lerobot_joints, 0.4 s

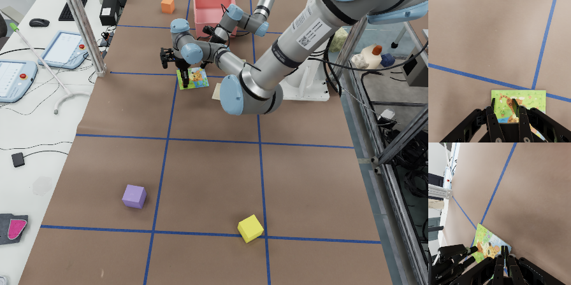R joints 22 -59 83 -47 80 134, 474 -61 20, 49 31 -82, -69 -43 -58, 5. L joints -37 -145 -61 -104 -115 -78, 555 63 19, 0 0 -100, 25 -97 0, 46. Camera 397 1098 1017, 0 -57 -82, -100 -3 2
{"right_j1.pos": 21.8, "right_j2.pos": -58.7, "right_j3.pos": 83.4, "right_j4.pos": -46.6, "right_j5.pos": 80.0, "right_j6.pos": 133.7, "right_grip.pos": 6, "left_j1.pos": -36.8, "left_j2.pos": -145.1, "left_j3.pos": -61.5, "left_j4.pos": -104.2, "left_j5.pos": -114.8, "left_j6.pos": -77.7, "left_grip.pos": 53}

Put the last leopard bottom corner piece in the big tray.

{"right_j1.pos": 22.3, "right_j2.pos": -58.9, "right_j3.pos": 84.9, "right_j4.pos": -48.8, "right_j5.pos": 81.0, "right_j6.pos": 133.6, "right_grip.pos": 2, "left_j1.pos": -37.8, "left_j2.pos": -143.8, "left_j3.pos": -67.4, "left_j4.pos": -99.2, "left_j5.pos": -115.4, "left_j6.pos": -76.8, "left_grip.pos": 53}
